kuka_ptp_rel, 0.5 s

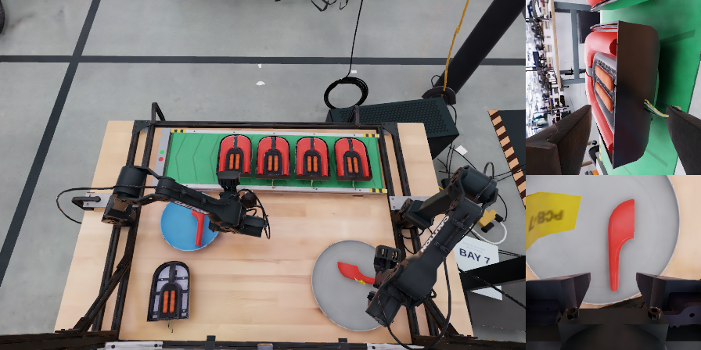R joints 54 92 62 -67 0 -112, -198 -315 87, 11 -3 -99, 96 -24 11, 60. L joints -7 120 76 -58 -65 -14, 107 105 98, 91 -3 -41, -41 -1 -91, 50. Camera -299 3 1034, 41 1 -91, 1 -100 0

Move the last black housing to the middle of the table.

R: GRIP(60.2)
L: PTP_REL {A1 -0.08, A2 -3.29, A3 4.35, A4 -7.96, A5 -0.07, A6 -0.40}
L: GRIP(71.1)
